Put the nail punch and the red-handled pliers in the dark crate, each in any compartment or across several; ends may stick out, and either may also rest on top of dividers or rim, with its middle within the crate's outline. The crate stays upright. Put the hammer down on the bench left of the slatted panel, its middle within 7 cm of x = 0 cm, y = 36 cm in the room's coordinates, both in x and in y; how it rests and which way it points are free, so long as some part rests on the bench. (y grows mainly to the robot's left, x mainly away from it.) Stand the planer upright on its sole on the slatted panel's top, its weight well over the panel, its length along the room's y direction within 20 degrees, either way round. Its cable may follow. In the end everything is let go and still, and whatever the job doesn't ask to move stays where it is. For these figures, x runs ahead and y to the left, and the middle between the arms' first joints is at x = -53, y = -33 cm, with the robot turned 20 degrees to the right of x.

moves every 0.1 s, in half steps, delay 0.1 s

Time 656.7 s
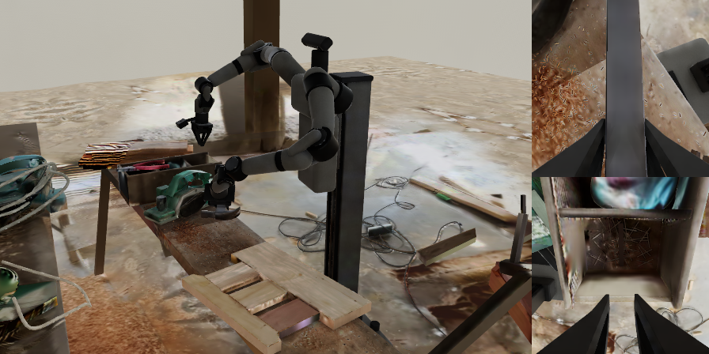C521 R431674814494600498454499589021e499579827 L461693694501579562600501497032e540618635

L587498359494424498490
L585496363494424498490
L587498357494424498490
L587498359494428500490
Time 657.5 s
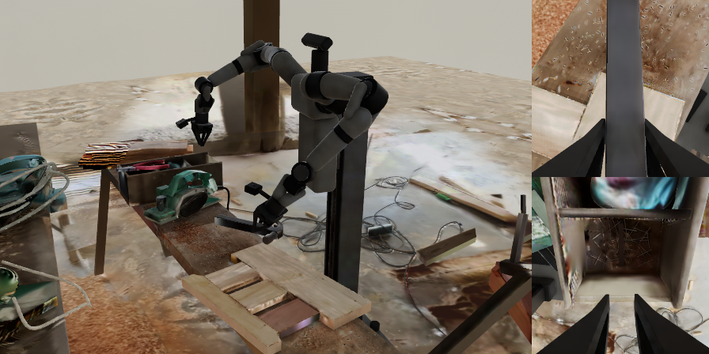C521 R431674814494600498454499589021e499579827 L494690640449581528548500588032e573582633

L589502351494432500490
L591502354493434502490
R497500478501496498540 L589502358493436502490
R493500455501492498540 L592506357494434500490
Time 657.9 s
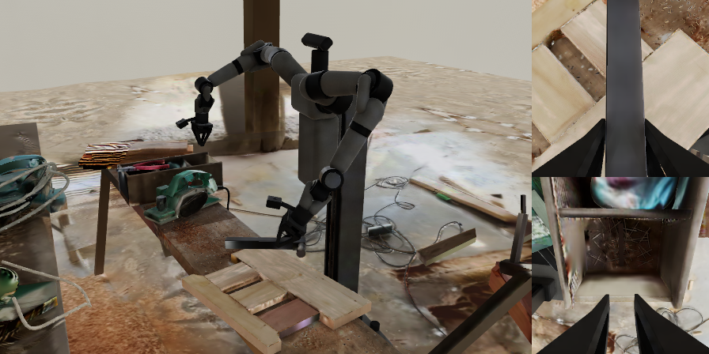C521 R431674814494600498454499589028e498579827 L510691614441581502503500600032e576577635

R484502414500486500540 L592506355493434502490
R478502388500482500523 L594506355491434501490
R478502377498480499512 L593508359493434502490
R478502377499482497500 L592510363495434502490
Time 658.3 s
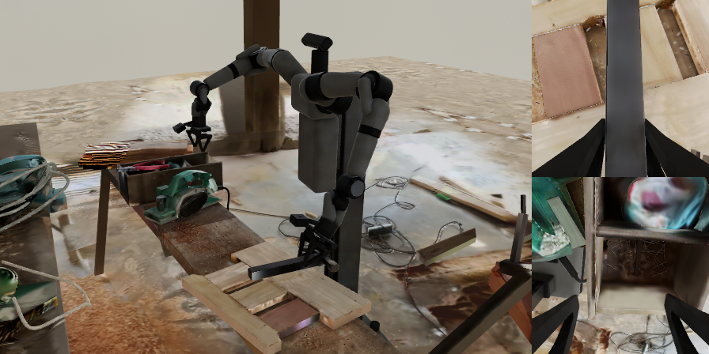C521 R429675800496600500447498584076e493584824 L526693587446580474457501590032e575579635

R479502382499482497500 L592508361493434502490
R477500381498482499500 L591504358494436500490
R479500382499482497500 L592504357494436500490
R479500382499482497500e445516427 L595504358494436500490
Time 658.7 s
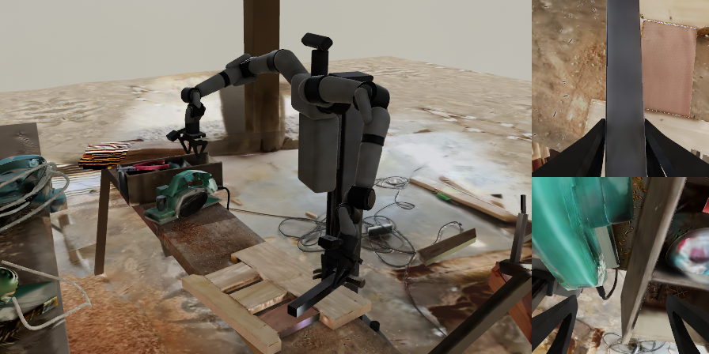C521 R426676778499600501437498577077e483592817 L542696562461579452421498561032e573587632

R479500382498482499500e449504422 L594518368492442497490
R479496386500482500500 L587530380495450496490
R481492406497486501500 L562560420497470497490
R488498432498488499500 L543584456498486495490
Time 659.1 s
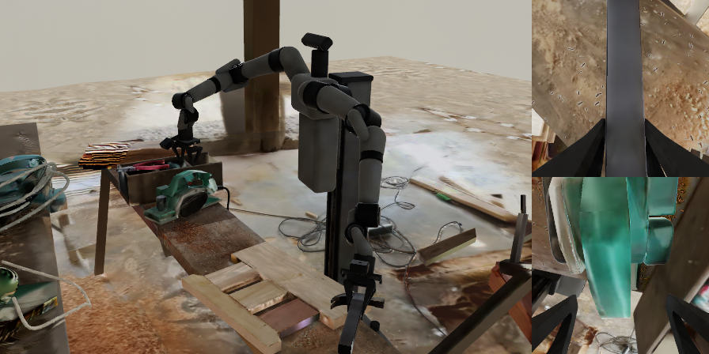C521 R423676757501600501428500570077e474595804 L555701537480577439404497528032e567603629

R491500471e491478467 L528586487500498494490
R493498489e497466478 L523570500
R492492493 L523534495
R490490486 L529506489496496494490
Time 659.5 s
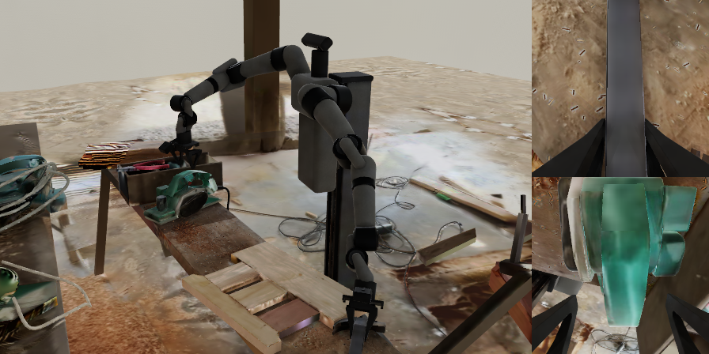C521 R423677754502600503426499567077e472593798 L556716535481578440403497526031e560623631

R498498489 L531494490496498494490
R500500489e500486489 L531494492496498492490
R499500491e499486491 L531494492496498492490
R497498497 L531494492496498492490
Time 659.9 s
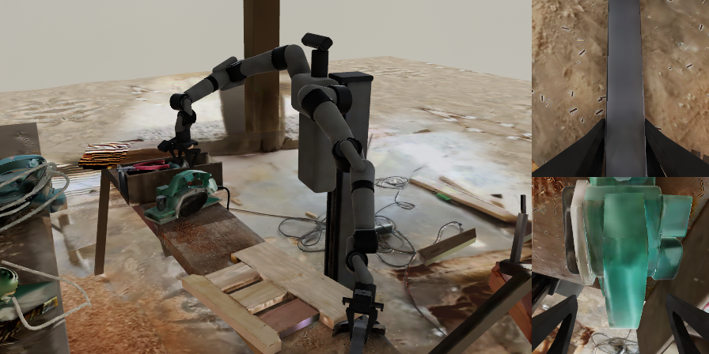C521 R422676752501600502426500567077e472591797 L556717534481577439403496525031e559626632

R495496496 L530494494498498493490
L528494493498498493490
L524492494
L515492495
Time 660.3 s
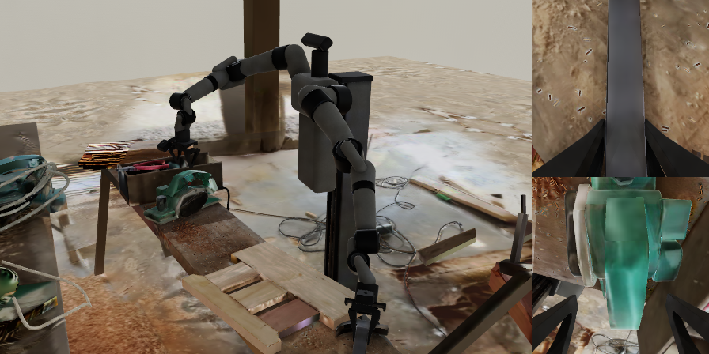C521 R421676752500600501426500567077e472591797 L558717534483577439403498525031e560627632

L508492494
L503492492
L502494494
L501496496
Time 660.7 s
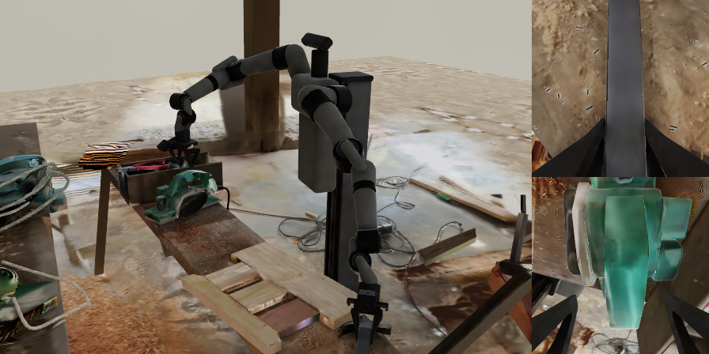C521 R421676752501600501426500567077e472591797 L559717534484577439403500524031e560626632

L500498500
L500498500500502500531
L499496497497500501531
L498494495497500501528
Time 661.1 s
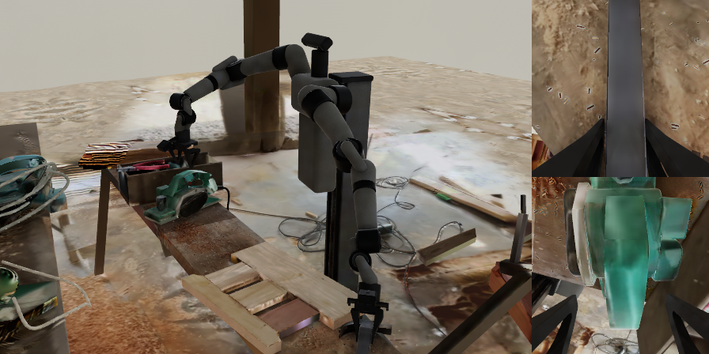C521 R421676752501600501426500567077e472591797 L560715533485577438403500525043e560626632

L496514511504502499508
L496524518506502500500
L498522516
L499514510
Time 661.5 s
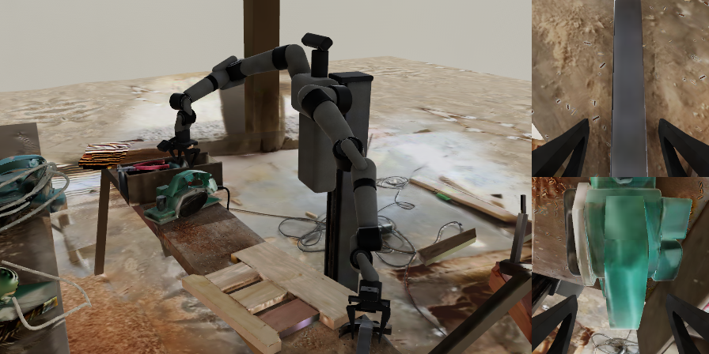C521 R421676752501600501426500567077e472591797 L560714532484576437403500524060e560625631

L499484504
L501462503
L492418487
L490388475492500504500
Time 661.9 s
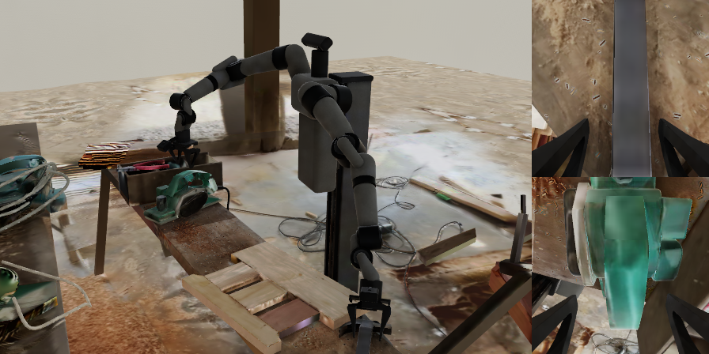C521 R421676752501600501426500567077e472591797 L561714536485579441403501525060e560620631

L494400475492498504500
L504426478493498502500
L506464489
L498492499
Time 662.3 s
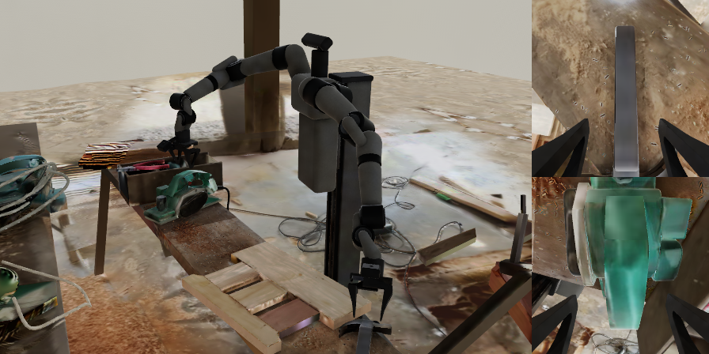C521 R421676752501600501426500567077e472591797 L560698533484577438403500525060e564606629

hold
hold
hold
hold
hold
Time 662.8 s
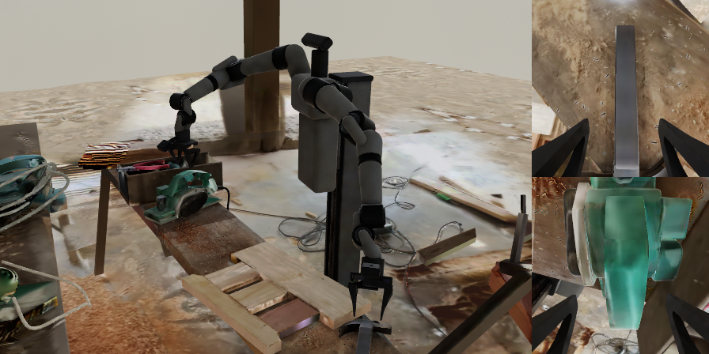C521 R421676752501600501426500567077e472591797 L560698533484577438403500525060e564605629

hold
R499514502 L485494518501508498500
R498530506 L474490537501516498500
R497552508 L458480557501526498500
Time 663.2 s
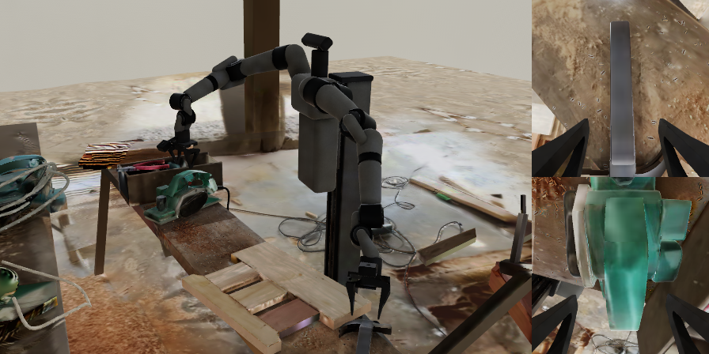C521 R421676752500600501426499567077e471591796 L558699536482578440404501529060e565602629

R501570509e495524485 L454468564498530495500
R504568506e493522483 L449466571498534493500
R502554501 L445468572499536496500
R497534497 L447470572499538496500
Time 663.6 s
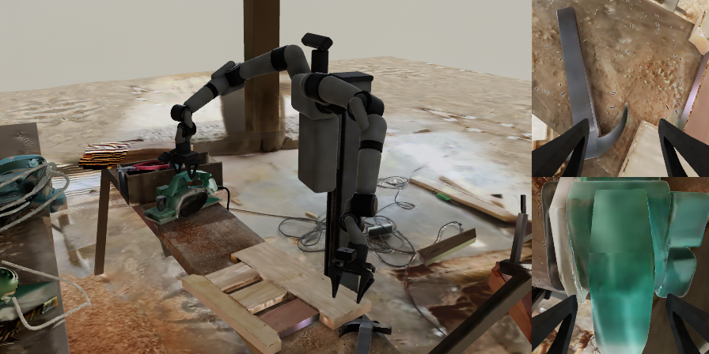C521 R421688753501600501426500567077e471595794 L548696552472579446413502549060e570590631

R501526498 L449470571499538496500
R502514501500500500483 L447472572500538494500
R502508501502500501483 L446472574500538494500
R499502502502500501461 L447474577500540494500
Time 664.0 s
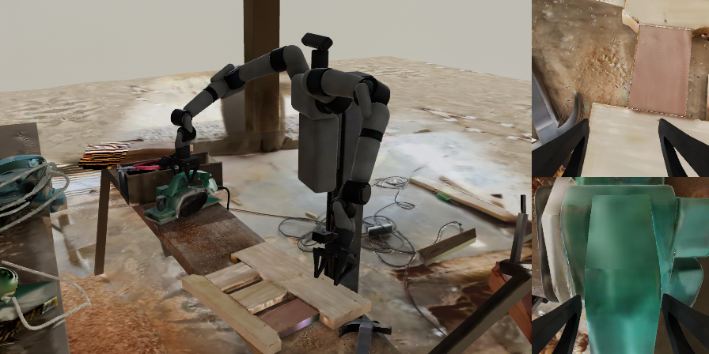C521 R420692753500600501426499567064e470597793 L536691567461581456429505571060e574582634

R500502500500500500471 L453478579501540492500
R499502502500500500484 L453480579501538492500
R499502504502500501489 L451480578500538494500
R499496504502500501489 L449480577500538494500
